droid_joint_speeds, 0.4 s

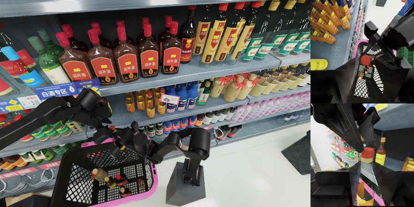R joints -11 96 24 72 11 0, 245 -58 160, 67 74 -1, 74 -67 0, 22. L joints 18 122 125 -65 9 17, 250 -52 206, 11 -49 -87, -98 -21 -1, 46. Camera -104 -198 736, 64 -13 -75, -20 -98 0

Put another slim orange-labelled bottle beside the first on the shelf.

[-0.31, -0.38, -0.04, -0.30, 0.11, 0.00, 1.00, -0.06, -0.22, -0.58, 0.24, -0.04, -0.45, 0.47]
